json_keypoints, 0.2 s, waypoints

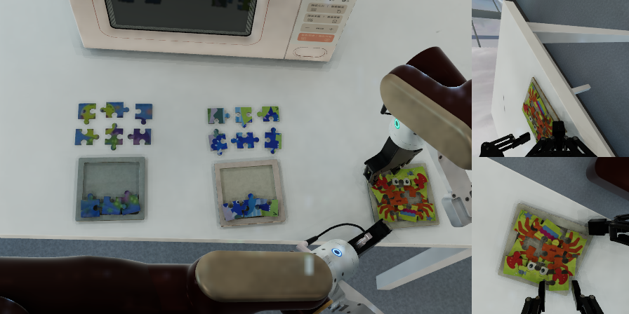R 477 -304 29, -8 -6 -99, -45 89 -2, 37. L 383 -300 14, 43 -68 -59, -37 46 -81, 0. Camera 168 12 892, 36 -8 -93, -1 -100 8
{"right": {"points": [486.6, -296.8, 148.2, 489.8, -329.4, 29.3, 464.3, -278.9, 28.3]}, "left": {"points": [330.4, -217.7, 84.4, 378.9, -295.1, 6.0, 386.3, -304.3, 22.2]}}

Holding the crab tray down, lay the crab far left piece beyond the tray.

{"right": {"points": [485.7, -296.0, 147.4, 488.7, -328.4, 28.5, 463.4, -278.3, 27.5]}, "left": {"points": [330.3, -217.2, 82.0, 378.5, -294.6, 3.3, 385.9, -303.8, 19.4]}}
